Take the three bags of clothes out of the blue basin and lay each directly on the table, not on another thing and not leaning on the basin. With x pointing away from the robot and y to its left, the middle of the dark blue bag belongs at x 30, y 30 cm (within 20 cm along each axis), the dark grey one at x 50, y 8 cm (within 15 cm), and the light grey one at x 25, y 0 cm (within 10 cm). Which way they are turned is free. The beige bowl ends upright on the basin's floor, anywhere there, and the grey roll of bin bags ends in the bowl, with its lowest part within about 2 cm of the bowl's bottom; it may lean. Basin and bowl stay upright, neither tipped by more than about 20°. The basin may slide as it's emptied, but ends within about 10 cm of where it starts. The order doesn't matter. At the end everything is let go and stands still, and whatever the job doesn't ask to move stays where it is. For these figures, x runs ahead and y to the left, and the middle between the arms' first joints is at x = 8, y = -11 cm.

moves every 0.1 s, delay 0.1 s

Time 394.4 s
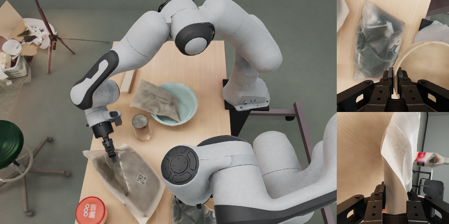C560 R451742339536539415517408464020e515637414 L525688295522597505595477522005e629610310

R500525502500499500532
R499524500500499500532
R497521499501499500532
R495518497501500501523
R489514507501500501515
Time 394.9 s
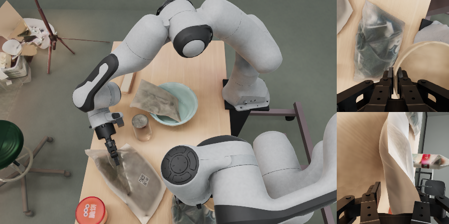C560 R453747340537539416514408464045e514639414 L525688295522597505595477522005e629610310

R484511518500500501506
R479510531
R476509541
R476510544
R483494545
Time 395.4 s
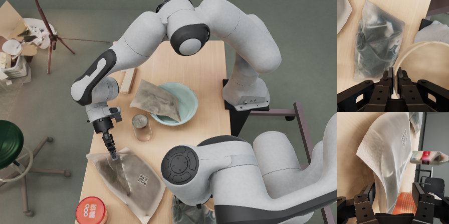C560 R449746348535538415514408464051e513639418 L525688295522597505595477522005e629610310

R490480545501497502500
R499470550501497503500
R505463556501497505500
R510466556500498507500
R514473553498499509500
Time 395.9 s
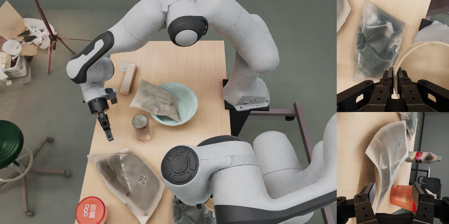C560 R444736366536537414515407466051e514636425 L525688295522597505595477522005e629610310

R517479549498499510500
R516490535499499508500
R516493534498498508500
R516493535497498509500
R516491541497498510500
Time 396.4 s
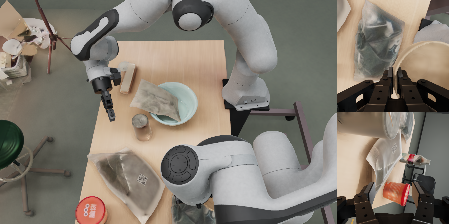C560 R447726382532536412523407470051e519627432 L525688295522597505595477522005e629610310

R513494534498499509500
R513494537498499509500
R515494539497499510500
R517494543496498511500
R514496535497499509500
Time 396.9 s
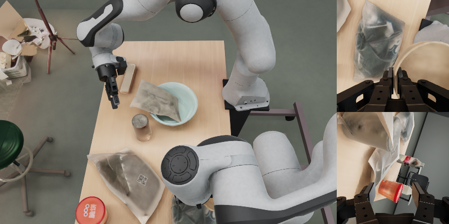C560 R450722395528534410532409475051e522623437 L525688295522597505595477522005e629610310

R515498537497499509500e510491516
R517499538497499510500
R520499542497499511500
R517500533498499509500
R519502534498499509500
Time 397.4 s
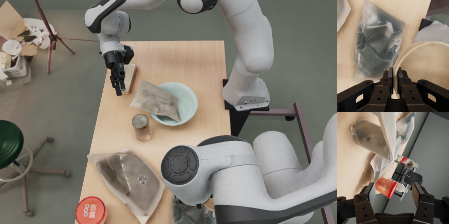C560 R455719411523532408542412480051e526620444 L525688295522597505595477522005e629610310

R521504535497498509500
R524506539497498510500
R519507532498499508500
R522510533498499507500
R525512533499499507500
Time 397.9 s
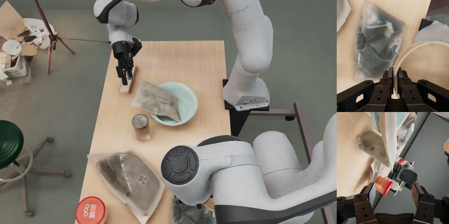C560 R461719423520529406550415484051e528619449 L525688295522597505595477522005e629610310

R528514534499498507500
R524513528499499506500
R523515523500499504500
R521516517501498503500
R520517513501498502500
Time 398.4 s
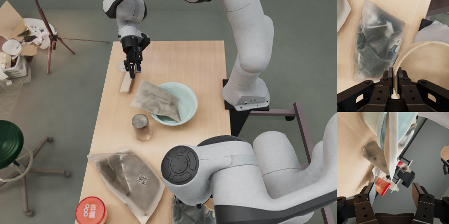C560 R468721433518528406554417486051e529619453 L525688295522597505595477522005e629610310

R518517511
R515516510
R513516510
R512515509
R511516509
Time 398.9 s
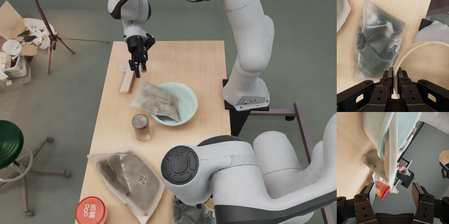C560 R473724435518528406554417486051e530619454 L525688295522597505595477522005e629610310

R511516509
R510516509
R508515508
R506514507
R504514506
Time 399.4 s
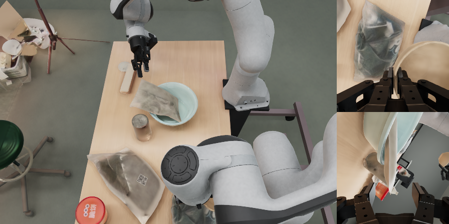C560 R475725437518527406554417486051e530619455 L525688295522597505595477522005e629610310

R504513505502498501500
R502512504
R501510503
R498507501
R497505501
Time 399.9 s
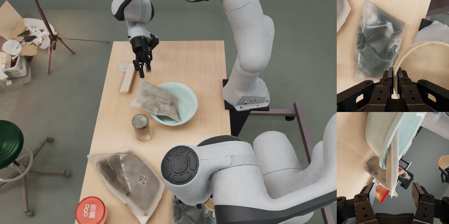C560 R477728438519528406555417487051e529620455 L525688295522597505595477522005e629610310

R496502500
R496500501
R498500501
hold
hold
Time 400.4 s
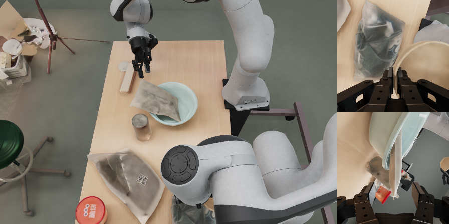C560 R476728438520529406556418486051e529621454 L525688295522597505595477522005e629610310

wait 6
R502503487
R504507473498500500500
R507511461
R508514451497501500500
R508512453497502500500
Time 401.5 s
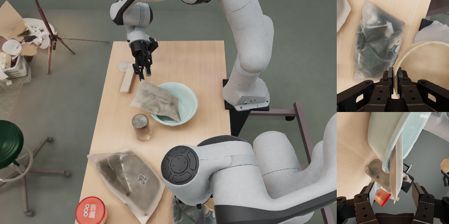C560 R477731431522529407555417487051e528621453 L525688295522597505595477522005e629610310

R507510459496503501500
R505506471497503501500
R503503480497504502500
R501500488498504502460
R500499492498503502460
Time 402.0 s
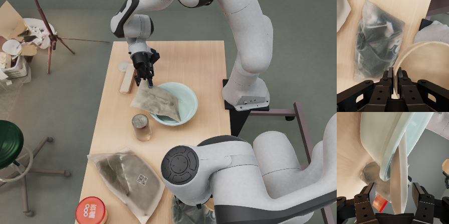C560 R480735421522526406553416489049e527621450 L525688295522597505595477522005e629610310

R499498494499503502460
R499498494499503502461
R499498494499503502470
R499498494499503502478
R499498495499502502481
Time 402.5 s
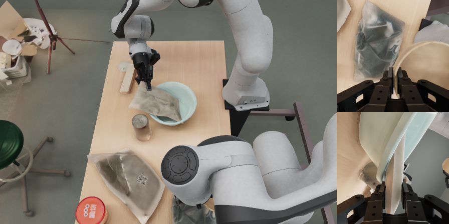C560 R480735421522526406553416489019e527621450 L525688295522597505595477522005e629610310

R500498496500502502481
R500498497500501502481
hold
hold
hold
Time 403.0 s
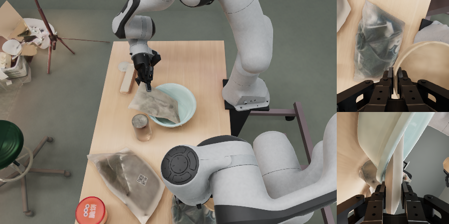C560 R480734420520526405555417489019e528620449 L525688295522597505595477522005e629610310

hold
R500488501
R499477501
R501459500501498499490
R502443498502496498490
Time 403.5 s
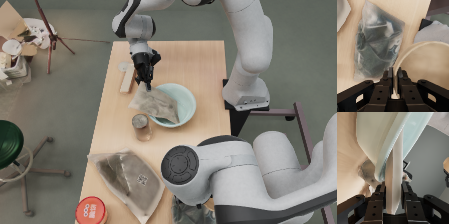C560 R479733420519526405556418488018e529618449 L525688295522597505595477522005e629610310

R512431485504490496490
R524425472506484494490
R533439462507481492490
R538454457508481492490
R540469457508481492490
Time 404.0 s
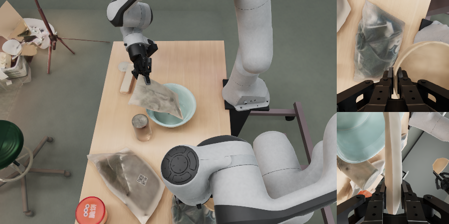C560 R481713413529532410557418489018e540608444 L525688295522597505595477522005e629610310

R533481471506486492490
R532490474506486492490
R532494475507485492490
R534496473508484493490
R535498468510482493490
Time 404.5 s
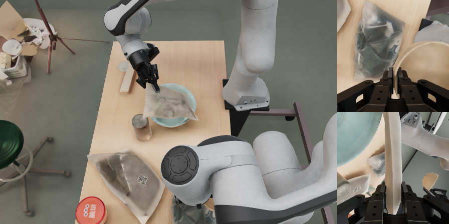C560 R491708399546536419554416494018e547603437 L525688295522597505595477522005e629610310

R536500466511481493490
R533501469511482494490
R533504470511482494490
R533507472512482494490
R530507476511483494490
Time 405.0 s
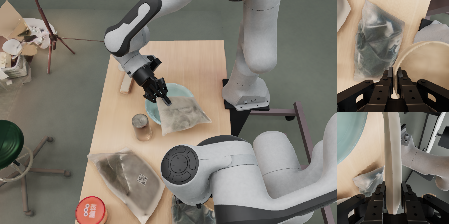C560 R502710384564540434551414497018e548602431 L525688295522597505595477522005e629610310

R530510476511482494490
R530513476511481493490
R527514478511482493490
R526518477511482493490
R525521476512482493490
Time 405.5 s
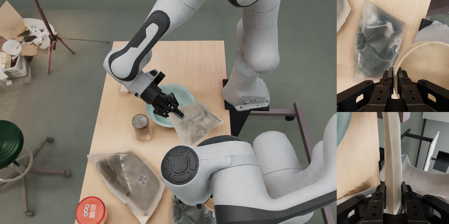C560 R515714371578543455548412499018e547603424 L525688295522597505595477522005e629610310

R522521477512482493490
R520523476512482493490
R519525475511482493490
R519528475511482494490
R511521483509486495490
